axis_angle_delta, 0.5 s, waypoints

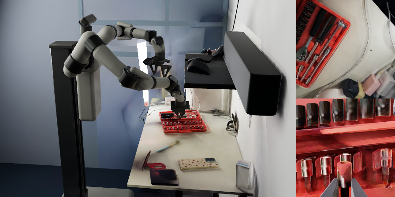R 477 53 61, -3 34 -94, 100 9 0, 11. L 354 174 270, -2 1 -100, -70 72 2, 89. Camera 489 -1752 825, -10 93 -34, 99 10 0

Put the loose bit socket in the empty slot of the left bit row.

right position: 2.2 0.4 -1.0; rotation: -0.15 0.07 0.99 3.0; gripper: 0.0
